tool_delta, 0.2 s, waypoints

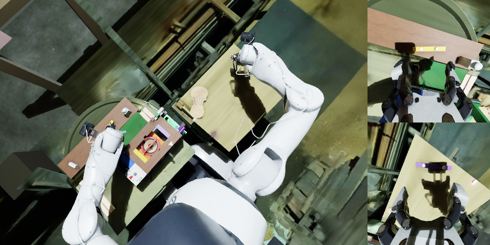R 335 1008 469, 10 92 37, 98 -3 -20, 101. L -409 1001 51, -42 88 21, 45 0 90, 84. Camera 1132, 0 99 10, 100 0 0

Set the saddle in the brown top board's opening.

R506506506498500506501 L500500500500500500500
